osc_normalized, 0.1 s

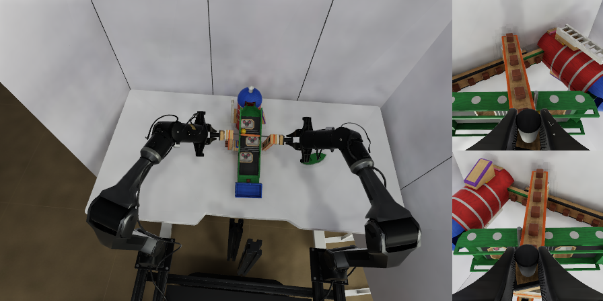R 351 -139 212, 42 52 -75, -87 -2 -50, 18. L 348 129 215, 47 -47 -75, 85 3 52, 17. Camera -149 49 993, 49 3 -87, 7 -100 1

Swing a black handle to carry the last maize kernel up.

[0.002, -0.001, 0.003, 0.000, 0.000, 0.000, 1.00, 0.000, 0.000, 0.000, 0.000, 0.000, 0.000, 1.00]
